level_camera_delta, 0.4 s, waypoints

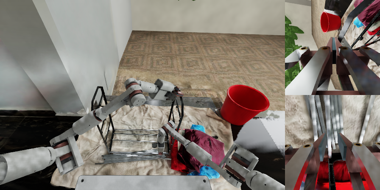R 123 992 410, 5 100 8, 3 -8 100, 23. L 192 486 490, 74 55 39, -48 84 -26, 0. Base. Camera 1045, 0 71 71, 100 0 0

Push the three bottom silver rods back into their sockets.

R502499524508501499501 L499504499498500503500
